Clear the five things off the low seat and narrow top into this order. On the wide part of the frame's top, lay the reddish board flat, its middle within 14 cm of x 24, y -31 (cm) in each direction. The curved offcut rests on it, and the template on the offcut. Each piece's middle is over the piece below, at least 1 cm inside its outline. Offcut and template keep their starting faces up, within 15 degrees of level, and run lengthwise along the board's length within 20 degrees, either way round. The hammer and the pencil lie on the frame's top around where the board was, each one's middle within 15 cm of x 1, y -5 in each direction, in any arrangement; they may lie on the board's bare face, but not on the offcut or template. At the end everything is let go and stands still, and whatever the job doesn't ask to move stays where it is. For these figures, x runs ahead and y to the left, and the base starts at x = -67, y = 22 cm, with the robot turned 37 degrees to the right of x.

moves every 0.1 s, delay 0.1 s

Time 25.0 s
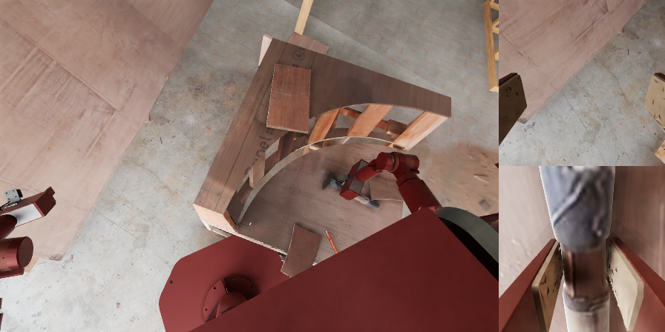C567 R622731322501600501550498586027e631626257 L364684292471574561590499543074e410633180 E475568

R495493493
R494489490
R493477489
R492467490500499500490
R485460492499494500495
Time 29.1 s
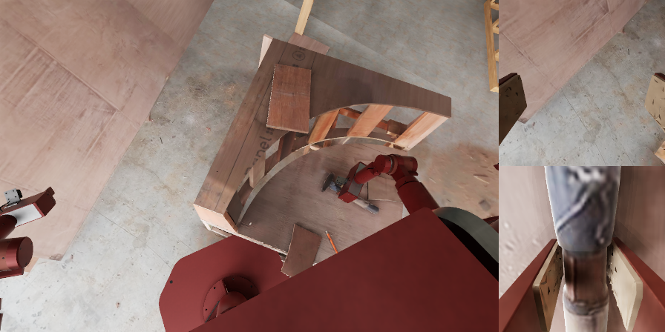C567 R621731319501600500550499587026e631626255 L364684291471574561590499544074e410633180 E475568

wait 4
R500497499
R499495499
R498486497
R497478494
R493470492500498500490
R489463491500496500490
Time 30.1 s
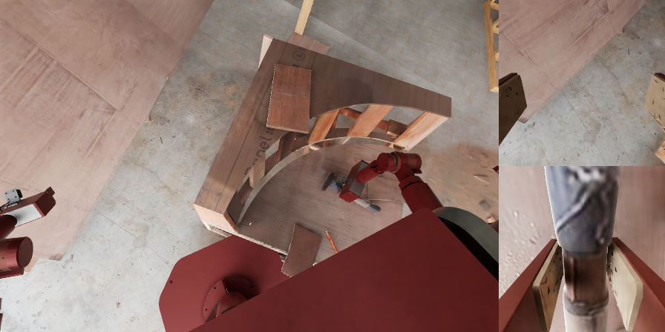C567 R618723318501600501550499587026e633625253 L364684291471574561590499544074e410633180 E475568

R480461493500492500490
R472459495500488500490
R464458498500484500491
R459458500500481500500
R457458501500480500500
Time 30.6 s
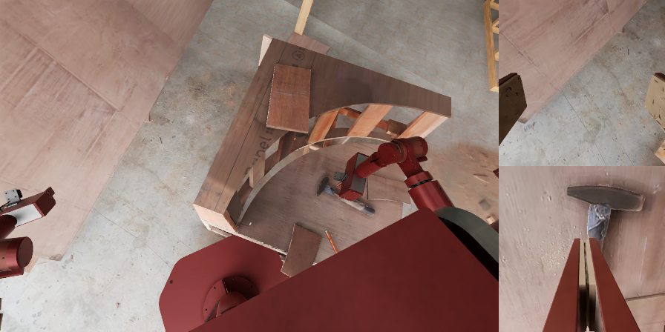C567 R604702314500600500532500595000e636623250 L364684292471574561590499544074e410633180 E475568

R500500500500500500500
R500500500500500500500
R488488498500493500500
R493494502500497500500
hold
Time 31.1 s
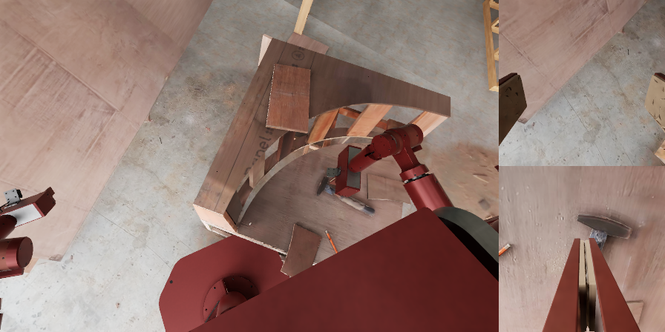C567 R597694315500600501520499598000e635624254 L364684291471574561590499544074e410633180 E475568

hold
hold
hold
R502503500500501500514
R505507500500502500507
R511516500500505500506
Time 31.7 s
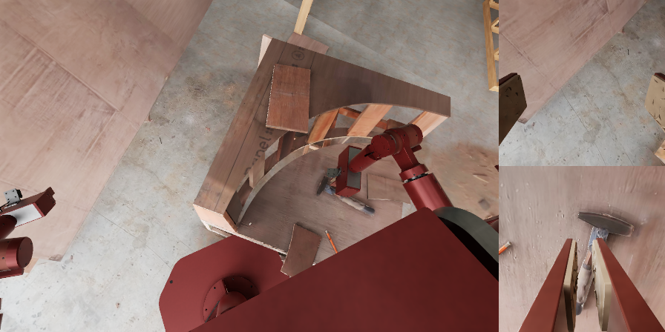C567 R597695315501600500521499598007e635624254 L364684291471574561590499544074e410633180 E475568

R517523500500507500507
R521528500500509500517
R522531500500510500514
R523533500500510500517
R523534500500511500514
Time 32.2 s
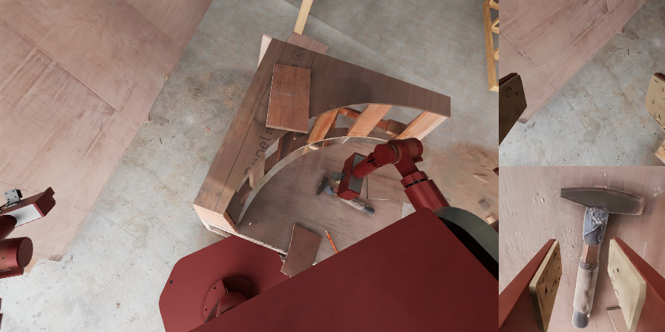C567 R607709316501600501536499593033e635624251 L364684291471574561590499544074e410633180 E475568

R518533501500509500512
R513531501500506500508
R507527500500503500500
R504524500
R501519500
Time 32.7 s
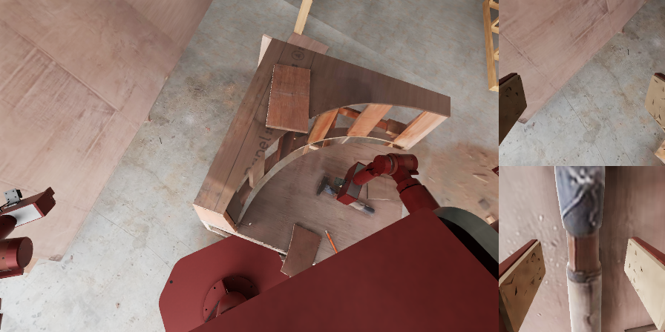C567 R616726315501600501547499588050e632625251 L364684291471574561590499544074e410633180 E475568

R499514500
R499509501
R500505501
hold
hold
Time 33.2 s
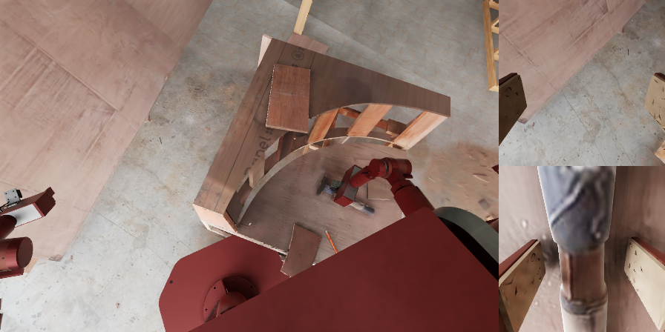C567 R616731316501600501547499588050e630626253 L364684291471574561590499544074e410633180 E475568

hold
hold
R500500500500501500460
R500500500500501500460
R500500500500500500474
R499500500500500500474
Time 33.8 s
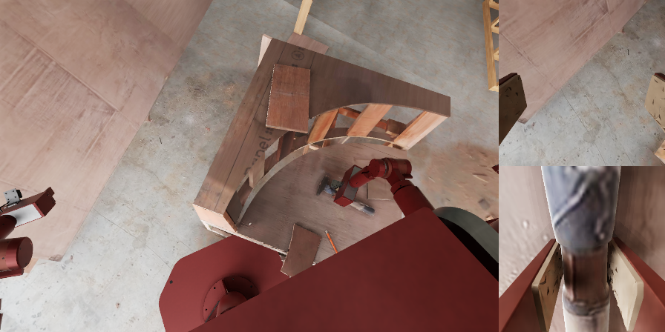C567 R616731315501600500547499588027e630626253 L364684291471574561590499544074e410633180 E475568

R500500500500500500474
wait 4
R500499500
R500497500
R500496499
R500496500
hold
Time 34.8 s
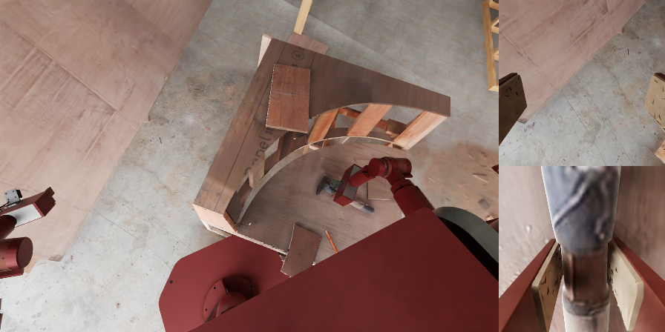C567 R615730316500600501547499588027e630626253 L364684291471574561590499544074e410633180 E475568

hold
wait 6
R500496499
R499492499
R499486498
R499481498
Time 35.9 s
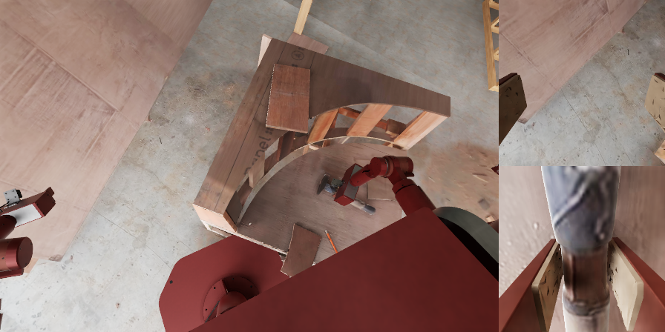C567 R615727316500600501547499588027e631626252 L364684291471574561590499544074e410633180 E475568

R500485499
R500489499
R500495499
hold
hold
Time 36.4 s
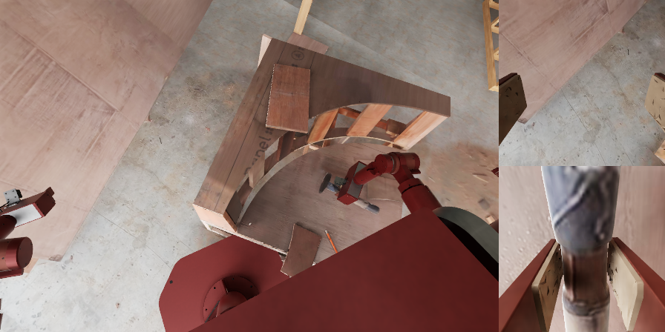C567 R614722315501600501547499588027e633624250 L364684291471574561590499544074e410633180 E475568

hold
R499496500
R499492499
R496484498500499500490
R492478497500497500490
R483471498500492500490
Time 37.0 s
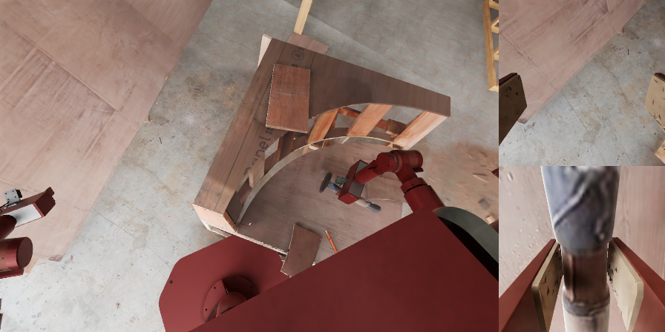C567 R613717314500600501546499589027e634624249 L364684291471574561590499544074e410633180 E475568

R477466499500489500490
R472466501500487500490
R469467502500485500490
R467467503501485500490
R468467503501485500490
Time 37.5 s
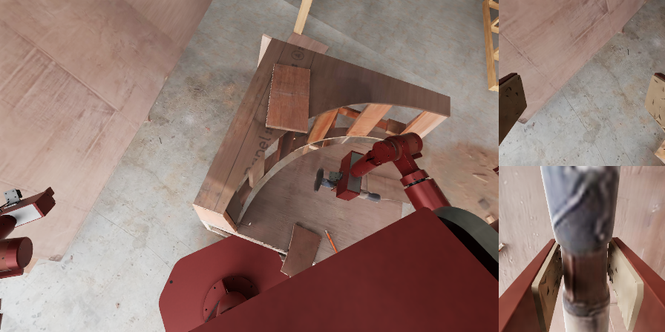C567 R599699314500600500525499597027e635624252 L364684291471574561590499544074e410633180 E475568

R467466502500484500490
R467466503500485500490
R467467503500485500490
R468467503500485500490
R464468503501484500490
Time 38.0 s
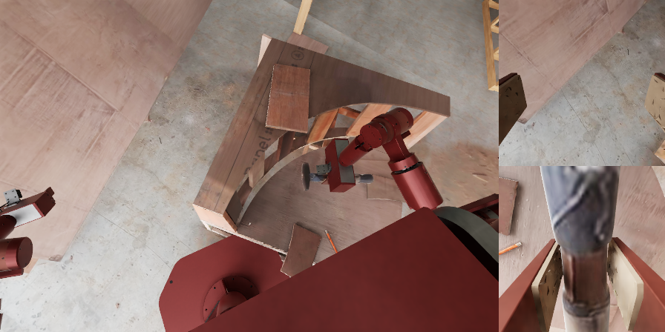C567 R583681314501600501497500600027e628627264 L364684291471574561590499544074e410633180 E475568

R462471502501483500490
R459477500500483501490
R457482499500483501490
R456486497500483500490
R455488497500482500490
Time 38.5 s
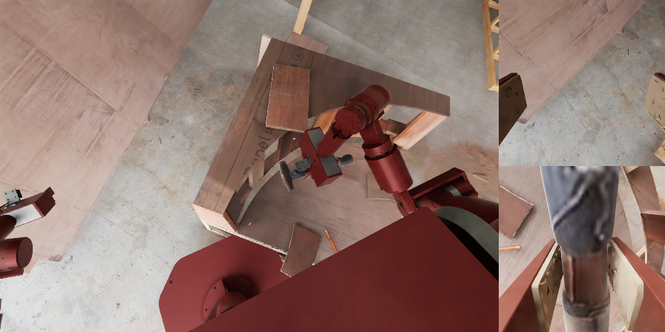C567 R561669314501600501466500594027e613630278 L364684291471574561590499544074e410633180 E475568

R455489497500482500490
R453489497501482500490
R453489496500482501490
R452488496500482501490
R453489496500482500490
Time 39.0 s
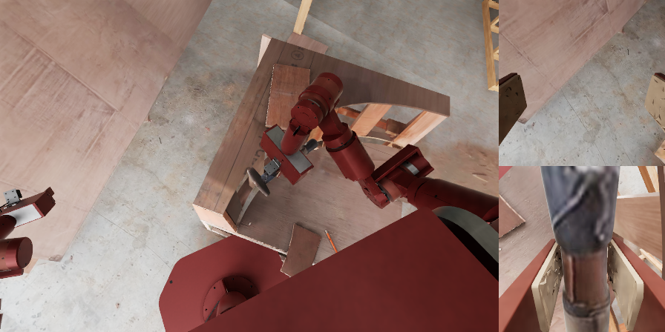C567 R537664311500600501436500577027e592629288 L364684291471574561590499544074e410633180 E475568

R455490496500482500490
R457494497500483500490
R456497498501484501490
R458504499501484501490
R459510499500484500490
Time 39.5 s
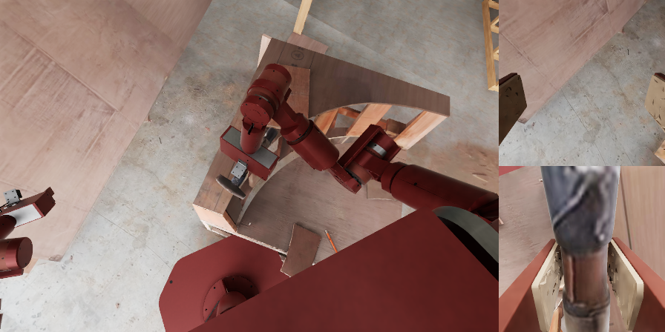C567 R514661309500600501415500553027e574624295 L364684291471574561590499544074e410633180 E475568

R465513500500487500490
R470514500500488500490
R480515500500492500490
R488515500500496500490
R495515500
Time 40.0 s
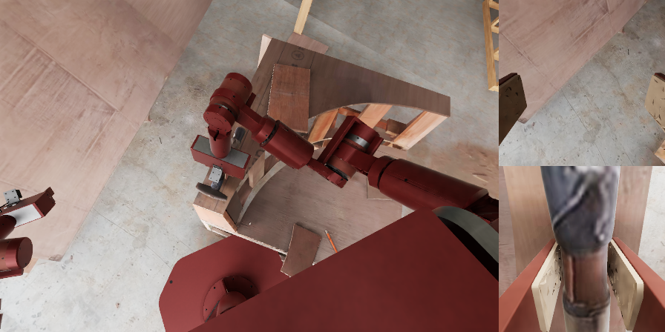C567 R499669309500600501406500534027e564620295 L364684291471574561590499544074e410633180 E475568

R498513499e500505489
R500509499e500505489
R500505499
R500503499500500500522
R500501500500500500522
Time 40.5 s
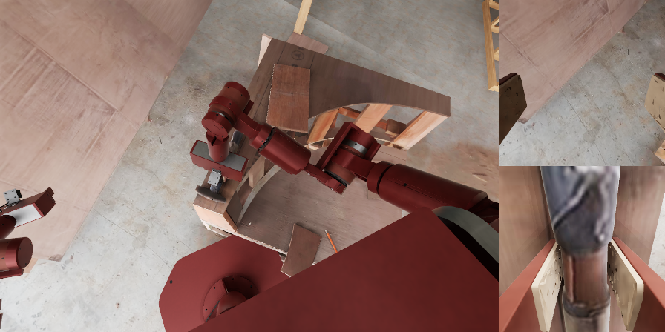C567 R498674309501600501406500534031e564621292 L364684291471574561590499544074e410633180 E475568

R500500500500500500512
hold
hold
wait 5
R500494500
R500488500
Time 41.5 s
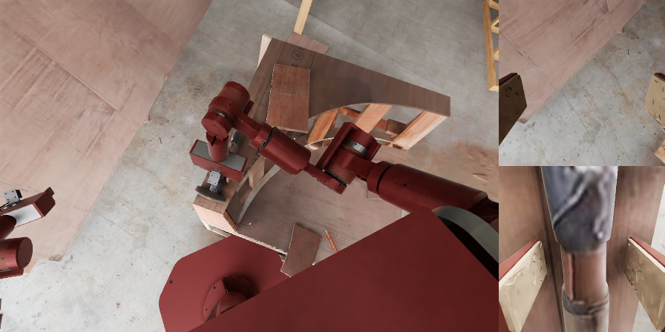C567 R498673309501600501406500534048e564621292 L364684291471574561590499544074e410633180 E475568

R504477500500502500500
R508469500500504501500
R523474500500510501500
R537481500500516500500
R552494500500523499500e532517486
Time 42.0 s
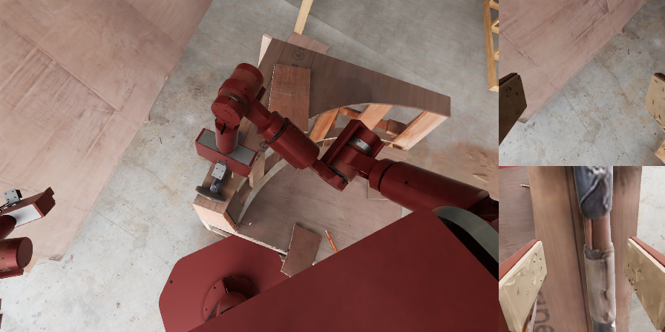C567 R504661309499600501410498544048e567622293 L364684291471574561590499544074e410633180 E475568

R561502500500527500500e542521479
R564509498500529500500
R563513498500531500500
R559521496499533500500
R558528494499535500500
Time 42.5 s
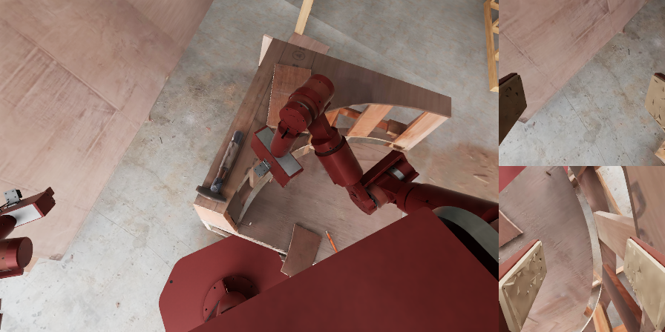C567 R535664309499600502445498584048e589630281 L364684291471574561590499544074e410633180 E475568

R558535493500537499500
R558539492500539499500
R554538486499537500500
R551536481499535500500
R547533472500534499500e533487444
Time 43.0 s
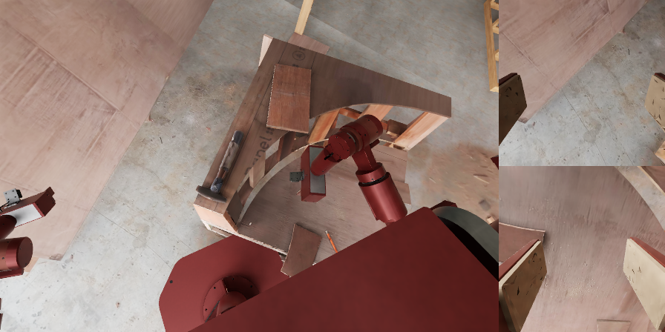C567 R564682305499600502513498599048e611632255 L364684291471574561590499544074e410633180 E475568

R543529465500531499500e530482442
R543528457499530500500
R542527454499531500500
R541527452499530500500
R540527453499530500500
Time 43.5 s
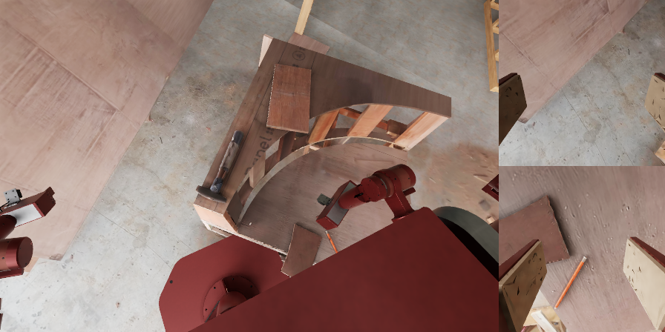C567 R588697286500600502567498574048e624621225 L364684291471574561590499544074e410633180 E475568

R536524457499527499500
R532521462500524499500
R522514474500517500500
R514509483499510500500
R506504493500504500500
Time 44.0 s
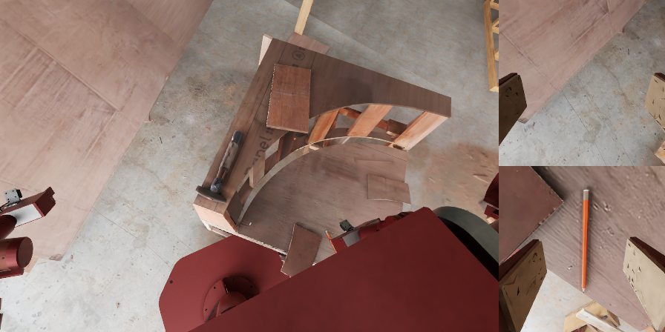C567 R604708268501600501591498541048e625608205 L364684291471574561590499544074e410633180 E475568

R502501498
hold
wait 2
R501505497500500500495
R502510494500500500495
R505520489500501501494
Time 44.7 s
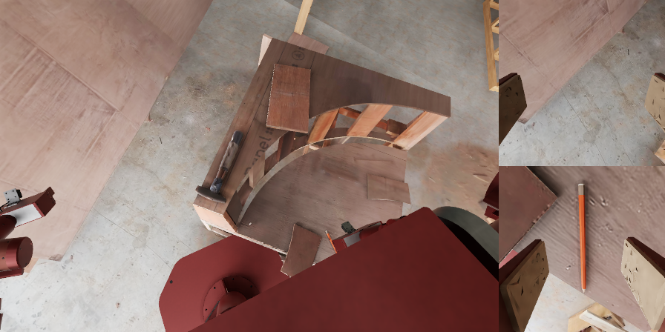C567 R605710267501600502592498539045e625607204 L364684291471574561590499544074e410633180 E475568

R507529484499500501495
R507533484
R505534487
R503528493
R501522498
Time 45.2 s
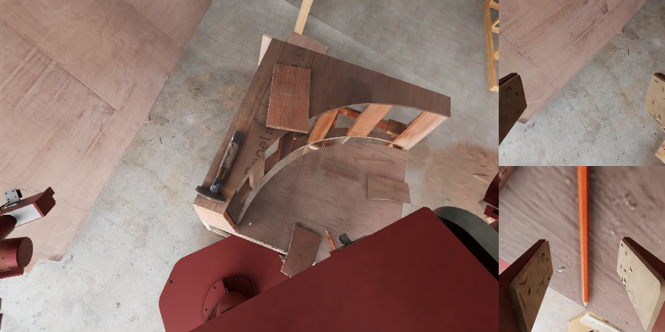C567 R609726258501600500592499539040e624608204 L364684291471574561590499544074e410633180 E475568

R500514499
R499507501
R500503501
hold
hold
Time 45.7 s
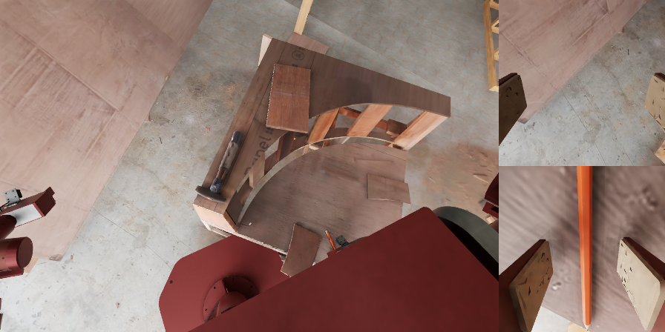C567 R609731258501600500592499538040e623611206 L364684291471574561590499544074e410633180 E475568

hold
R500501500
R500502500
hold
R500502500
hold
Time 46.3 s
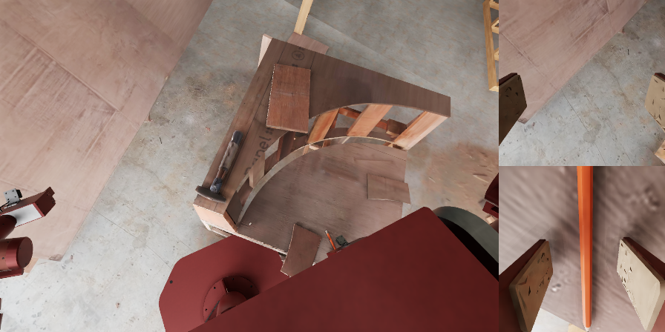C567 R609732258501600500592499538040e623611207 L364684291471574561590499544074e410633180 E475568

hold
R500501500
R500502500
hold
R500501500
R500501500
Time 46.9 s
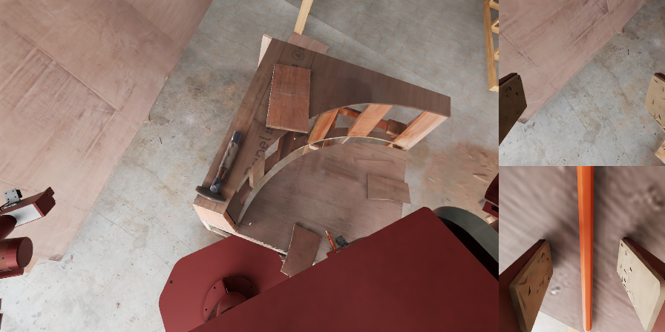C567 R609732258501600500592499539040e623611207 L364684291471574561590499544074e410633180 E475568

R500502500
hold
R500501500
R500502500
hold
R500500500
R500500500
R500500499
R500499500
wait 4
R500500500500500500460
R500500500500500500460
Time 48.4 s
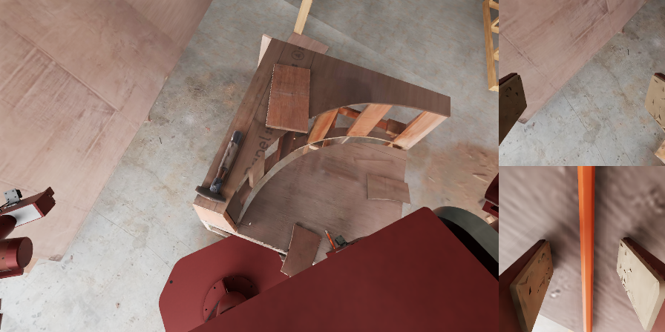C567 R609733259500600500592500539027e623611207 L364684291471574561590499544074e410633180 E475568

R500500500500500500486
R500500500500500500494
R500500500500500500494
R500500500500500500494
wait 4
R500495500
R500490500
R499481501
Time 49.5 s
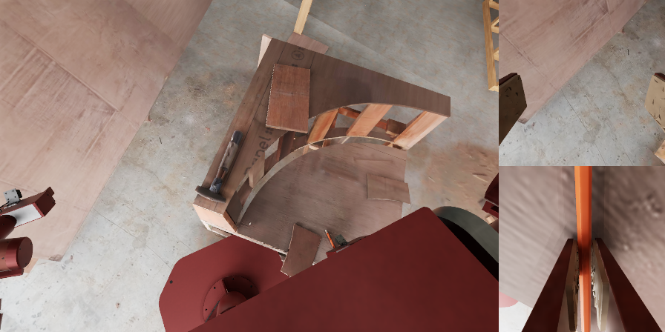C567 R608731259500600501592500539007e623611207 L364684291471574561590499544074e410633180 E475568

R497473504
R491467512500503500494
R486464519500506500494
R479465529500508500494
R474467537500510500494
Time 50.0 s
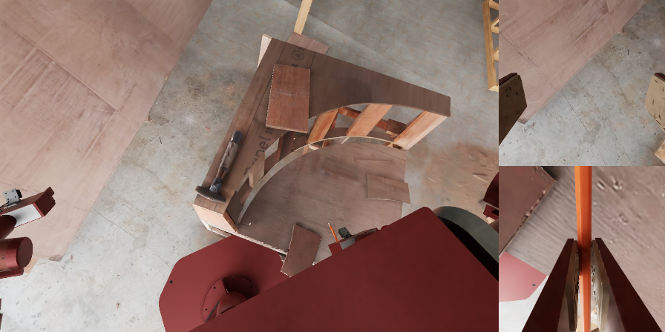C567 R604715265500600500594500533007e621609205 L364684291471574561590499544074e410633180 E475568

R470466544500511500494
R468465545500511500494
R468466544501511500494
R468466544501511500494
R469467543500511501494
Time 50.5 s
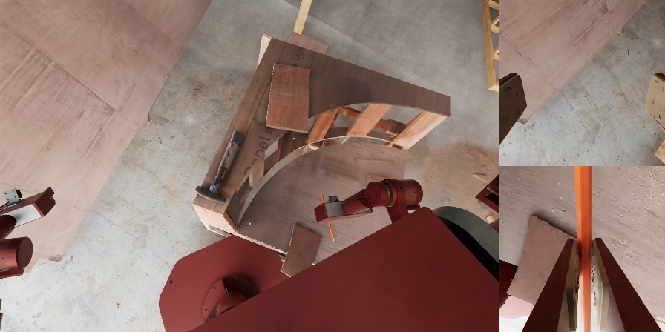C567 R588697287501600500599499513007e606622218 L364684291471574561590499544074e410633180 E475568

R469466544500511501494
R467466542501511500494
R465467540501512500494
R459469534500512500494e465507548
R455470529500512500494e465502544
